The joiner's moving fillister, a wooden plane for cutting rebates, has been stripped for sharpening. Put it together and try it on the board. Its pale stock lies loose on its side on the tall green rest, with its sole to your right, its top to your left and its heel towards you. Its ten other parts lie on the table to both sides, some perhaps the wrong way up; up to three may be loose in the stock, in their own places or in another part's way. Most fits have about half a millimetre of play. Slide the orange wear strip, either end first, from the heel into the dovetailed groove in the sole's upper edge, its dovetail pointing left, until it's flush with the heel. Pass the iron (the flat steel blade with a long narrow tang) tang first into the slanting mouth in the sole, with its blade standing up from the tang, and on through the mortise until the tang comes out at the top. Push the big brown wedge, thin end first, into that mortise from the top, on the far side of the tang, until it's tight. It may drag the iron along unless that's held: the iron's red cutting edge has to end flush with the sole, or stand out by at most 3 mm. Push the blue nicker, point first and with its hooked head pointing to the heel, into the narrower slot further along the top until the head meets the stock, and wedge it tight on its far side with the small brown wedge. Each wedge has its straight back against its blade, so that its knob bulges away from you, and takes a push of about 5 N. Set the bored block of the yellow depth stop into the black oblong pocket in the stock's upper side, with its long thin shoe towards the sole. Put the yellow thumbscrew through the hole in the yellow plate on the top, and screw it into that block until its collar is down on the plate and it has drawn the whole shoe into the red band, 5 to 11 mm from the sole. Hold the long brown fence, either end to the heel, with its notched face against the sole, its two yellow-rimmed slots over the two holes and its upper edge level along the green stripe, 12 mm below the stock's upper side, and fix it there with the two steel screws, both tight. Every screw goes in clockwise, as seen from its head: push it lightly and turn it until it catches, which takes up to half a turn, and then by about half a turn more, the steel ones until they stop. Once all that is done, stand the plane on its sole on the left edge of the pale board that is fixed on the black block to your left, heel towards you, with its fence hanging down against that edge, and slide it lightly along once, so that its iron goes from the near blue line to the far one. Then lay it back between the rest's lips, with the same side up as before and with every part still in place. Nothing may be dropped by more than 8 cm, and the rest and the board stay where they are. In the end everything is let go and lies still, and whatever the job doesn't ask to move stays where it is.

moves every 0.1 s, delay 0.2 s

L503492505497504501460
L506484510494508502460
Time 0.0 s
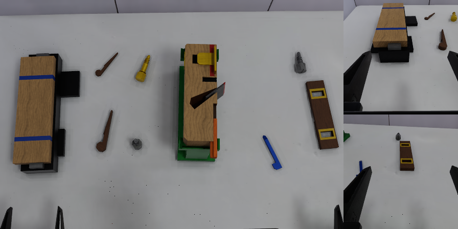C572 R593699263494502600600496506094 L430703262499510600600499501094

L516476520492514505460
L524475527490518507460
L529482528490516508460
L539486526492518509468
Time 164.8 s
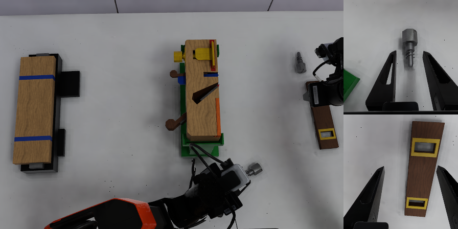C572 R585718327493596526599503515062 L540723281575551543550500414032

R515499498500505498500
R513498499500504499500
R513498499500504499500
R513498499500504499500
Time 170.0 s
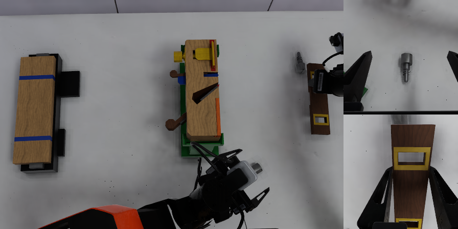C572 R586718336481591537598521499042 L543705283575544550556498417093

R496500515505505511490 L501462518500491495500
R495499515505505512490 L500467527499489495500
R496499514504504511490 L500474528498489496500
R494499514504504512490 L497479533498487497500
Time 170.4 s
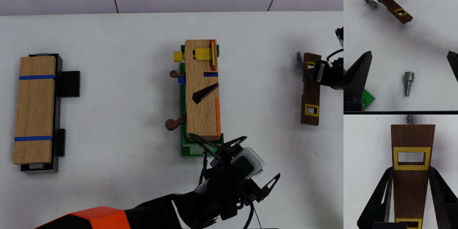C572 R583717342469584545593537495042 L544691288572539557564494424093

R493498515505504513490 L495482536498486497500
R494499513504503511490 L496487533498488498500
R493499512504503511490 L493487533498488498500
R490498513504502513490 L491486534497486498500
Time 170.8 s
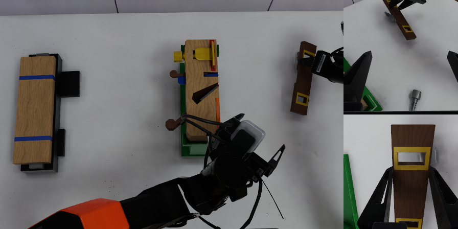C572 R579715347459576551586550494042 L543684298564538567575489434093

R491498511503501511490 L490486531498487498500
R490498510503501512490 L488486530499487499500
R486496510504501514490 L485485531499486499500
R488498507503500512490 L486486527499488498500
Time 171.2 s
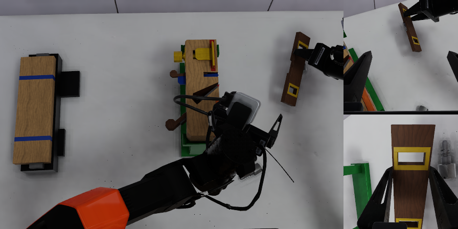C572 R574712353447564556575566495042 L538678310551539577586485451093

R485498505502499512490 L483486526499488498500
R481496505502498514490 L479485527499486499500
R482497504503498511490 L482486524500487499500
R479497501502497513490 L481497518497487502500
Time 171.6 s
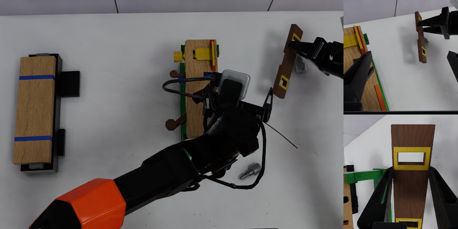C572 R569709355437550559560580497042 L531672320537539584593482467093

R472495499502495517490 L479510514492487505500
R466495494502492517490 L479522509490487509500
R464496490501491517490 L480529505489488511500
R465496485499491516490 L485534499488491511500
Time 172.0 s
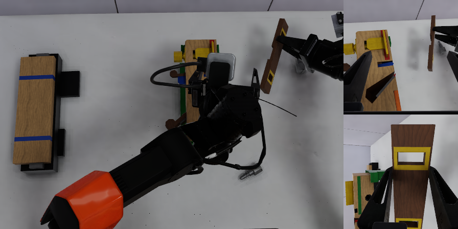C572 R559705356424533556542591503042 L523672324520547586598485486093

R466497482499490514490 L488534498489493510500
R476499486500493509490 L493524499493496507500
R477500484499493508490 L496519498495497505500
R474499479498491510490 L496516497496497504500
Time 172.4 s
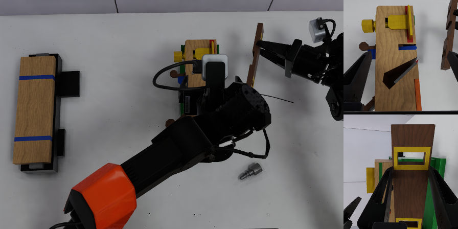C572 R547702351414519548524597505042 L518682323506559580600494496093

R474499478498490509490 L497513496496498504500
R478501479498491507490 L499508498498499502500
R483501481498493506490 L501504501
R484501482498494505490 L500501501
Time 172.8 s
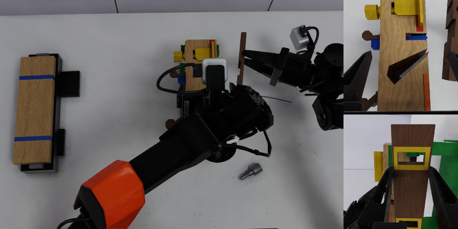C572 R537700343407508536510599504042 L516688322500564577600500500093

R487502484498495504490
R491502488499496503490
R493502490499496502490
R494503491499496501490
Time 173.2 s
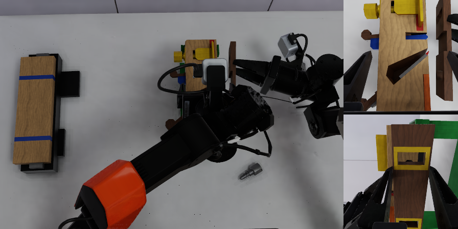C572 R533699338405503531504600503042 L516688322500564577600500500093

R494502492499497501490
R495502492499498502490
R495502492499497502490
R495503492499497501490
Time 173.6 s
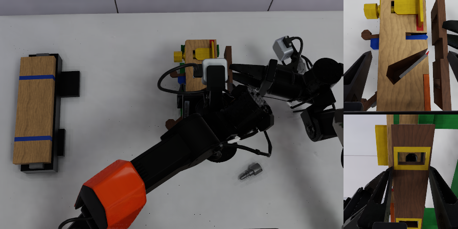C572 R530699334404500527501600502042 L516688322500564577600500500093

R496503494
R498503496
R500502498
R500502498
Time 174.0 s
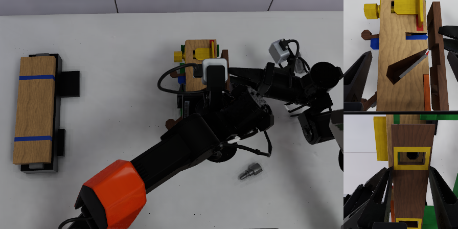C572 R529699333403500525500600502042 L516688322500564577600500500093

R500502498
R500503498
R500502499
hold
hold
